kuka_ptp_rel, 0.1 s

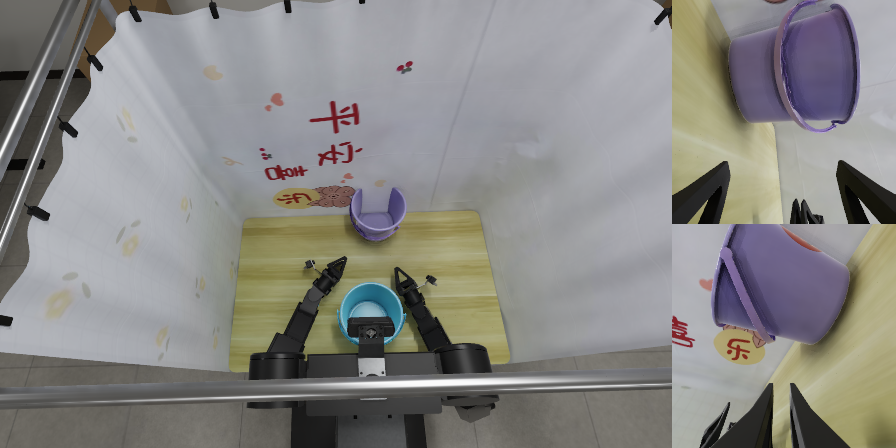R joints 10 17 17 -80 -81 27 -1, 373 -155 77, 91 40 2, 16 -33 -93, 11. L joints 1 -11 -25 72 93 -25 -16, 413 47 74, 76 -65 2, -10 -10 99, 73. Camera -2 56 1345, 41 1 -91, -2 -100 -2

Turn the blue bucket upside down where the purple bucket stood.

R: PTP_REL {A1 2.36, A2 0.34, A3 0.11, A4 0.01, A5 1.06, A6 3.96, A7 -0.55}
R: GRIP(10.7)
L: PTP_REL {A1 -3.84, A2 -0.06, A3 1.00, A4 2.36, A5 -2.15, A6 -1.65, A7 0.80}
L: GRIP(71.6)
